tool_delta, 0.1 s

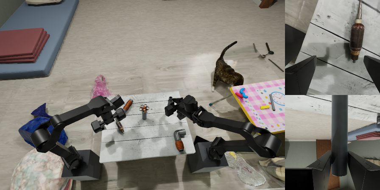R 168 761 477, -48 43 76, -86 -6 -51, 19. L -195 800 331, -1 100 0, 86 1 52, 69. Camera 902, -1 83 56, 100 1 0

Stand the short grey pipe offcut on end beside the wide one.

R504525487494494491493 L500500500500500500501
